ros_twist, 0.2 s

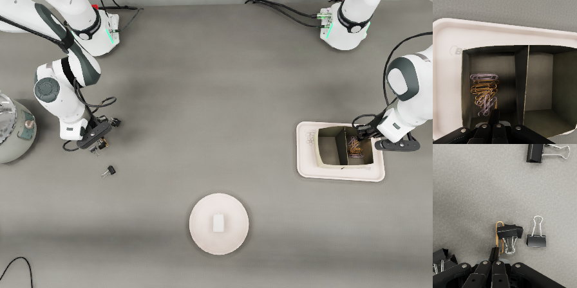R 433 -454 22, -1 -1 -100, 66 -75 0, 1. L 479 497 87, -2 -19 -98, 2 -98 19, 1. Camera 835 42 1035, -34 -4 -94, -1 100 -4

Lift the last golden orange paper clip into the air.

right_twist: {linear: {x: -0.002, y: 0.000, z: -0.005}, angular: {x: 0.00, y: 0.00, z: 0.00}}
right_gripper: {position: 0.000}
left_twist: {linear: {x: -0.001, y: 0.002, z: -0.020}, angular: {x: 0.02, y: 0.00, z: -0.01}}
left_gripper: {position: 0.000}
